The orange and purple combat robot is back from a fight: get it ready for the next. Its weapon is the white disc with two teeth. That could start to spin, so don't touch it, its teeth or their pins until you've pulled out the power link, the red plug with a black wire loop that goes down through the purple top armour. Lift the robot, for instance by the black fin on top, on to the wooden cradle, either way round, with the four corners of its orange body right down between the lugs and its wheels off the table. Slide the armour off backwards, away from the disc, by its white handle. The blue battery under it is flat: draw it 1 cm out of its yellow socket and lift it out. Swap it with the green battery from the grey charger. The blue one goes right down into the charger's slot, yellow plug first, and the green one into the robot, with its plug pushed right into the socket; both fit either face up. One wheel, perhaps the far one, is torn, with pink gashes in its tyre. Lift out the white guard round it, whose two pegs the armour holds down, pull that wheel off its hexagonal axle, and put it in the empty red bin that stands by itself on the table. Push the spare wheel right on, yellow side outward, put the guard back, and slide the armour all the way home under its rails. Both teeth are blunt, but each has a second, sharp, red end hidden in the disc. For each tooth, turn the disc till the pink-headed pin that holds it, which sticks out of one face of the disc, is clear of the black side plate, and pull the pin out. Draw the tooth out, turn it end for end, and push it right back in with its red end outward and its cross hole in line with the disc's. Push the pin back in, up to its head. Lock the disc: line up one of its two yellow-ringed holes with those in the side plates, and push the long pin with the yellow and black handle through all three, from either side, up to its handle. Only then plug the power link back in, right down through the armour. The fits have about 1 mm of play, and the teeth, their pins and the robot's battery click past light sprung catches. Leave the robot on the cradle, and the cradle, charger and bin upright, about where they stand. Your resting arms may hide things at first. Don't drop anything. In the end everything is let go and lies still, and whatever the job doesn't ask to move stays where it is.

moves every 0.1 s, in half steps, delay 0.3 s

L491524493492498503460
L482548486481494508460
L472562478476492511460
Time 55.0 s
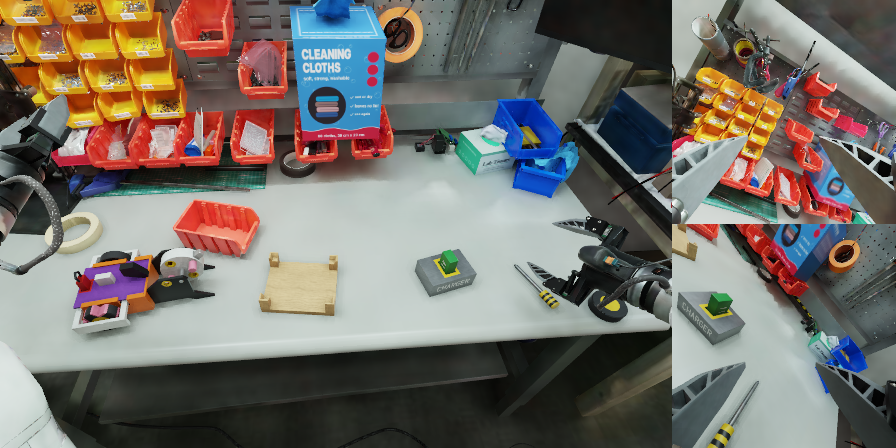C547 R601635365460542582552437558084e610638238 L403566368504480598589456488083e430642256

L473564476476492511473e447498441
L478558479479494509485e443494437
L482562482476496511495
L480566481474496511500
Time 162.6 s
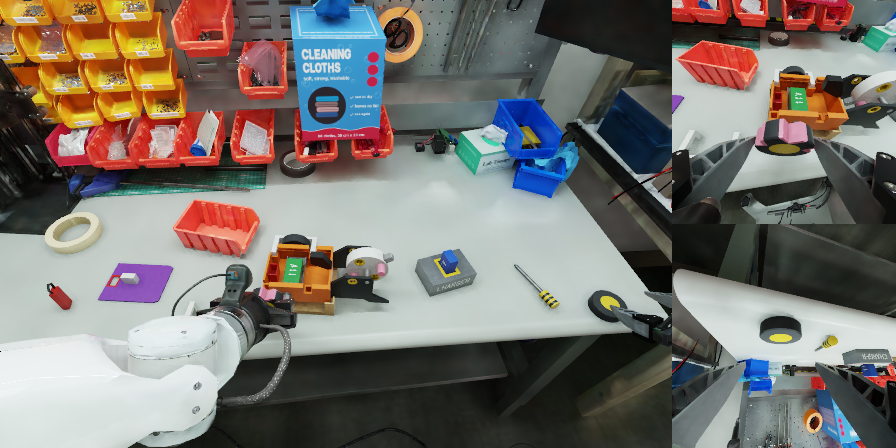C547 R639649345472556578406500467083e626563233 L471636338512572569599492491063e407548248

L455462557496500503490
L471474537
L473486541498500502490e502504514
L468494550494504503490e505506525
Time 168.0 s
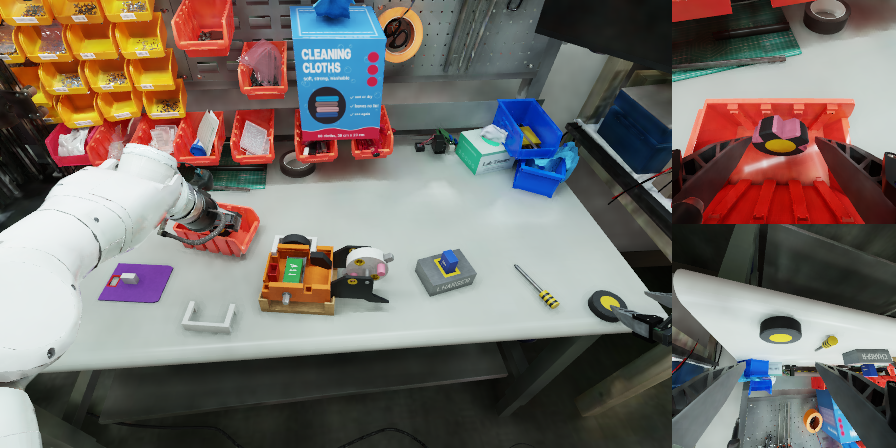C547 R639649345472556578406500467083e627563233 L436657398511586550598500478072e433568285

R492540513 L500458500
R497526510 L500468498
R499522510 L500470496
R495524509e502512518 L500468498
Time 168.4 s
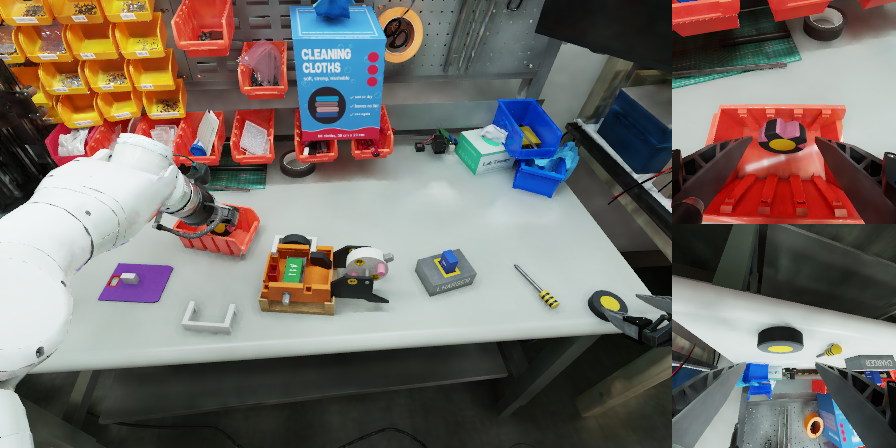C547 R638655347472556578406500467083e628566235 L436650398511585551598500478072e432565284

R497518510e502508518 L500476498
R499514508 L500482498
R500508504 L500488498
R500508504 L500488500
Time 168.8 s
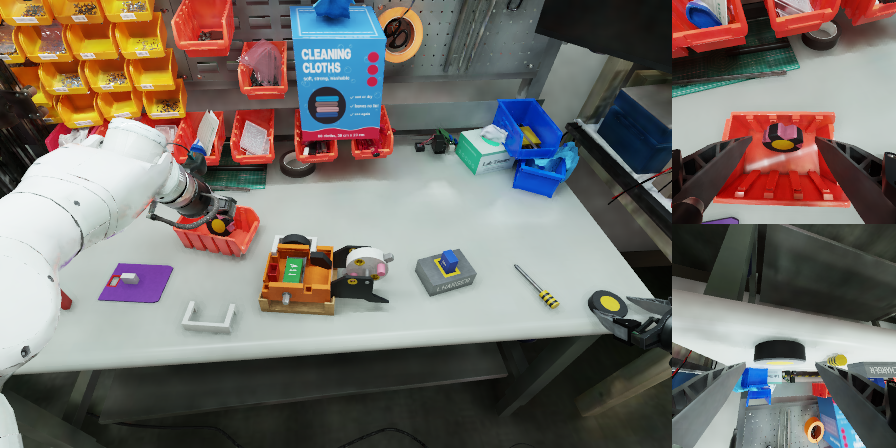C547 R638659349472556578406500467083e628569237 L436645397511586550598500478072e432563283

R499512506 L500488498
R497514506 L500486498
R497516506 L500486498
R500510504 L500492498
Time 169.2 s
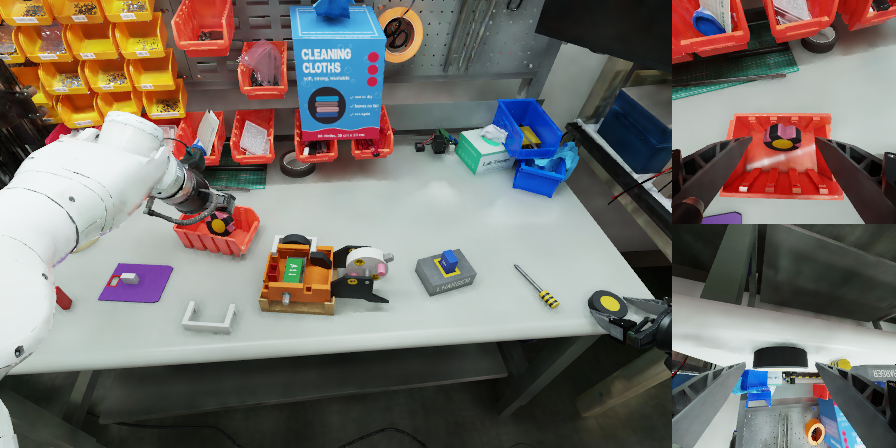C547 R638661350472556578406500467083e629571239 L436642397511586550598500478072e432561283

R500504502 Le510492501
Le510494503
hold
hold
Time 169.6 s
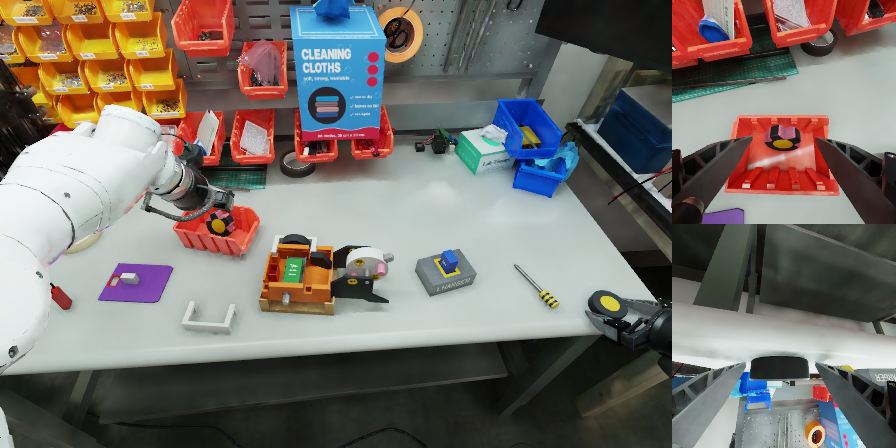C547 R637662351472556578406500467083e629572239 L436641397512586550598500478072e432560282

hold
hold
hold
hold
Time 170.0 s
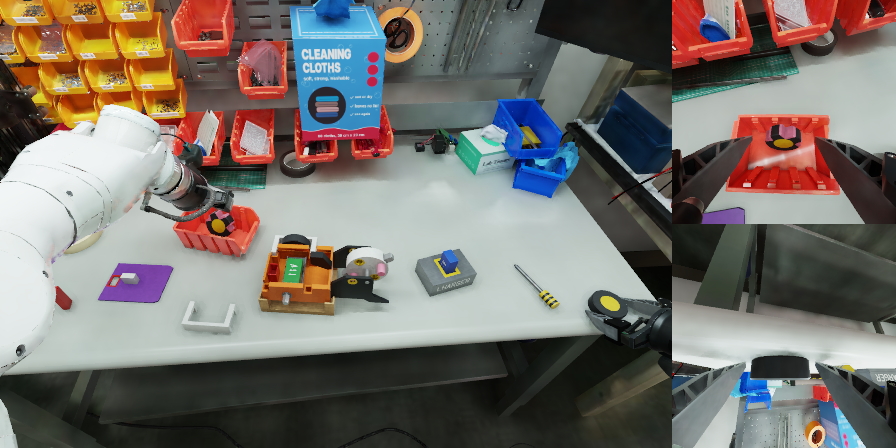C547 R637662351472556578406500467083e629572239 L435641397511586550598500478072e433560282

R500502500500500500460
R500502500500500500460
R500500500500500500460
R500500500500500500460
R500500500500500500460
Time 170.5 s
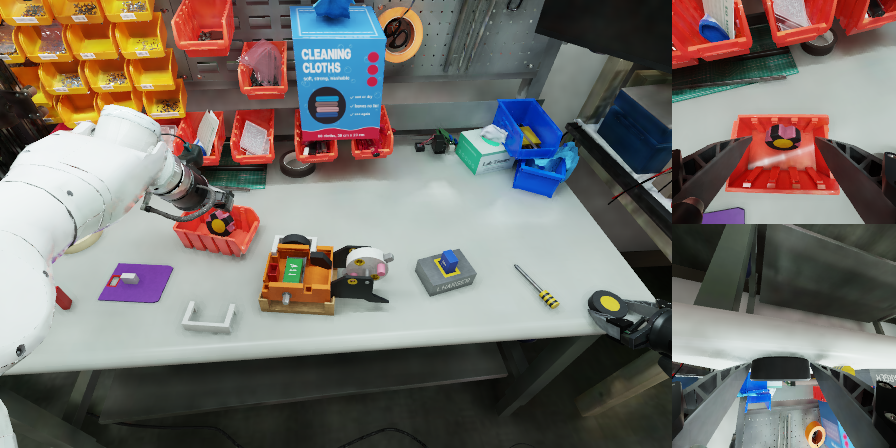C547 R637663351472556578406500467064e629573239 L436641397511586550598500478072e433560282

R500500500500500500460
R496474500500496498490 L508492485498512498491
R490446499501494494490 L516484470496526498491
R468438498504484484490 L513484461498532498495
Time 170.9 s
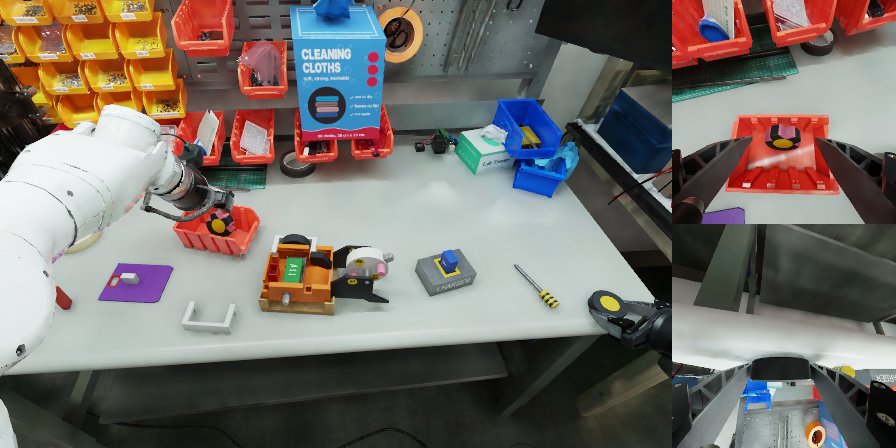C547 R637663351472556578406500467064e629572239 L436641397511586550598500478072e433559282

R446450495505474476490 L513488459500532498500
R458472497504482486490e487462504 L506496470498520500500
R456478497506484487490e485462510 L508496471498520498500
R440482493505476478490 L517496464500528498500
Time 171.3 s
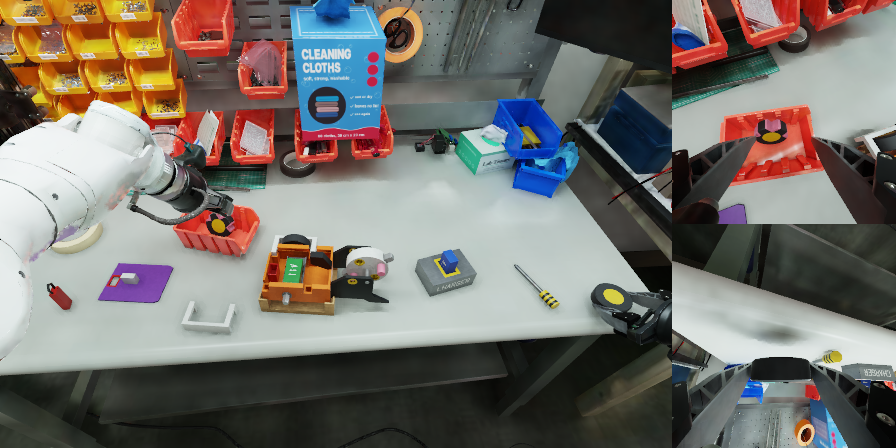C547 R632654350470558576410510457064e627565238 L440638390524586546590498457064e431556279

R452482496504482484490 L505498472500520498500
R452484496506482487490 L510500471500520498500
R438488492506476481490 L515502462502528496500
R452488496504482486490e485470510 L510502471502520496500
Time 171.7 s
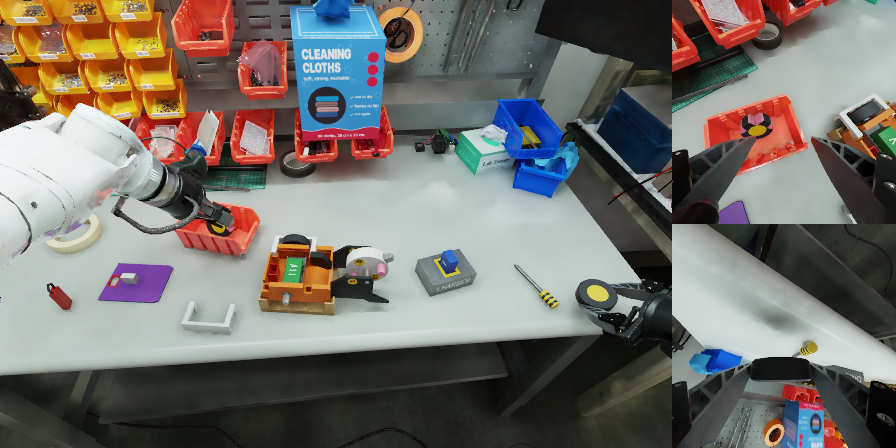C547 R623650349467559574418521447064e624558238 L443637384532586541582497443064e428554277

R450490496504482484490e480466514 L508504471502520496500
R438490492507476479490 L515502462502528496500
R448490494506480487490 L508504471500518496500
R450492494506480487490 L509504473502520496500
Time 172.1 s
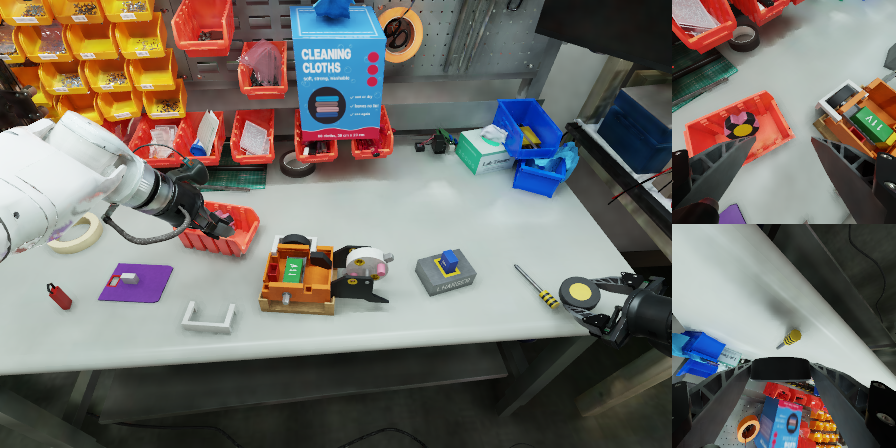C547 R613648348465561571430533437064e622553239 L446637378541584537571496430064e426553275

R438492492506476481490 L515508464505528495500
R448490496505482489490e480474514 L510508471502520496500
R450494494505482489490e480474518 L508512471505520495500
R439496490506474481490 L517516464507528493500
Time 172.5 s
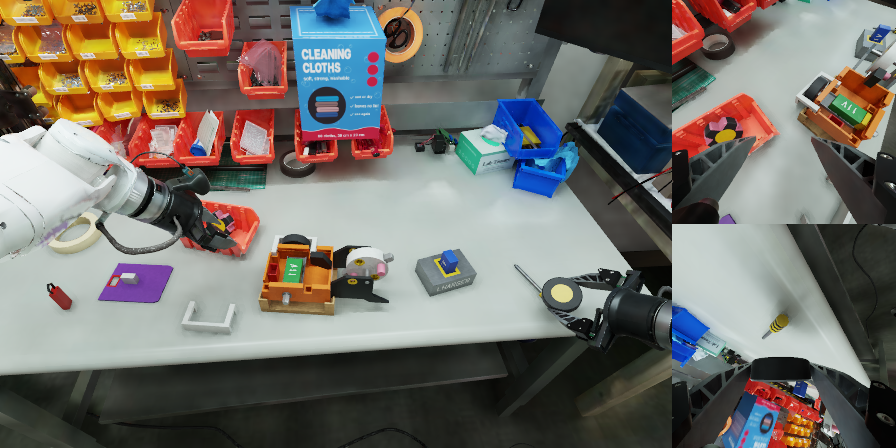C547 R602647346461563568446544428064e619548240 L450638371550581531557496418064e423554273

R448494494506480487490 L507516473503518494500
R450494496508480487490 L509518477503518494500
R439496490508474483490 L512524471507526493500
R450494494505482489490e482480514 L505522478504516497500
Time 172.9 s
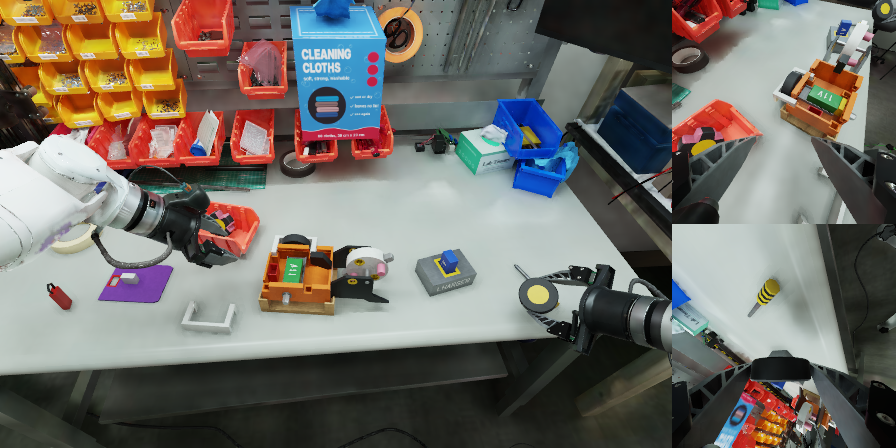C547 R592645345458564565461552424064e615544242 L452640365557578525544497410064e420555272

R450494494507482489490e478478517 L501516488502508496500
R437496490510474483490 L505512491504512497500
R448494494505480489490 L499514492502508498500
R450494494505480489490 L498506498
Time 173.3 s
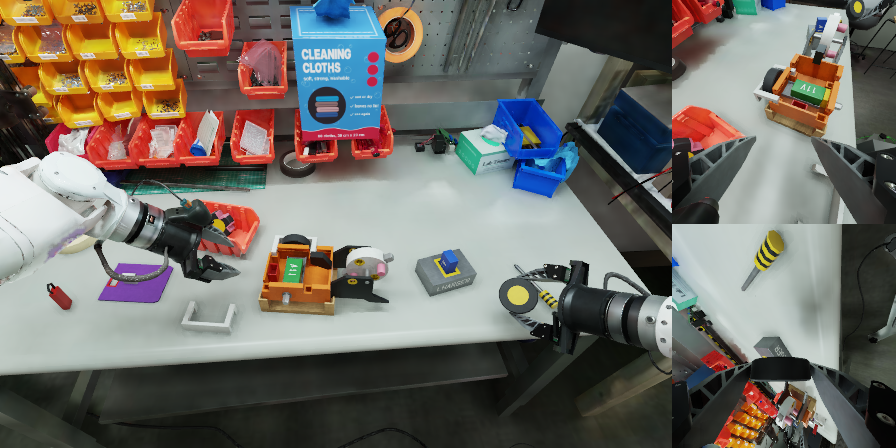C547 R582645344456565562478559422064e613541244 L454643361563575521532500405064e419558272

R438496492510474483490
R450496494507480489490
R449496492507480489490e482486516
R439496490510474485490e475482521
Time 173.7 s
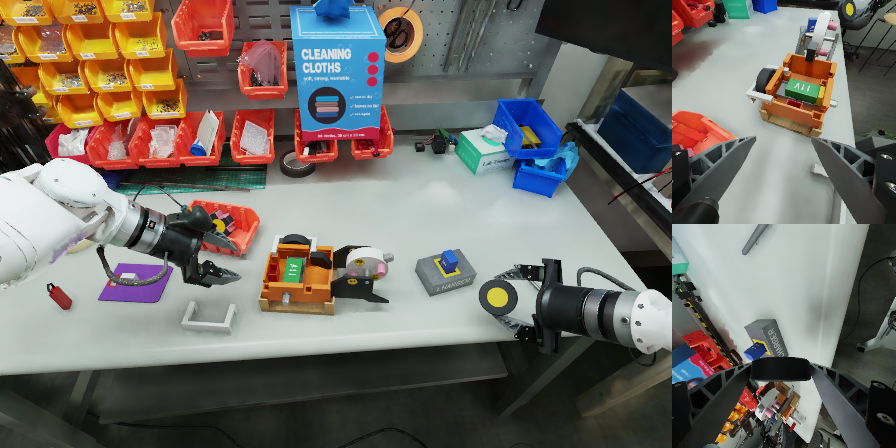C547 R570644342453566558498565424064e610539246 L455644360564575519528500404064e418559273

R449496492507480489490
R450498494507480489490
R438498492510472485490
R450496494509480491490
